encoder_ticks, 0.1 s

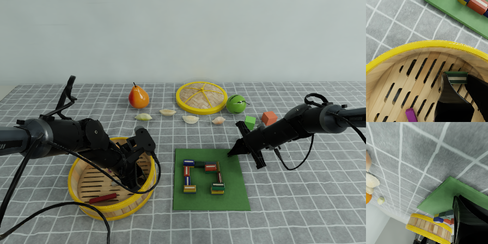R joints 6 117 -66 53 46 33, 382 -130 19, 10 60 -79, -89 -30 -34, 0. L joints -19 95 -49 -25 33 61, 300 143 35, 18 -29 -94, -87 -49 -2, 31. Camera 4 27 507, 73 -1 -68, -1 -100 0
2112,3378,1296,2649,2572,2423,0,1836,3126,1489,1764,2428,2738,31

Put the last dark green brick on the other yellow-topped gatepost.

2112,3378,1296,2649,2572,2423,0,1814,3061,1425,1863,2535,2545,25
